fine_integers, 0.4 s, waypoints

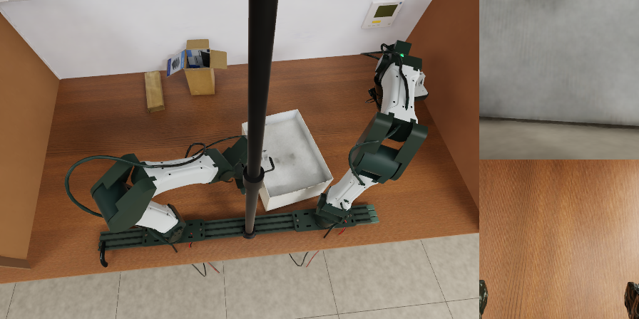R 275 -474 223, 3 -50 -87, -100 -7 0, 93. L 167 -31 87, 24 -46 -86, -97 -20 -16, 93. Camera -190 34 890, 46 -3 -89, -9 -100 -2
27547,-47426,22343,20047,-18637,5309,9263,16699,-3053,8734,21726,-18442,7348,9295

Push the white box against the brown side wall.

27507,-47388,22443,20064,-18627,5374,9306,19479,-10578,9841,22036,-17874,7830,9340
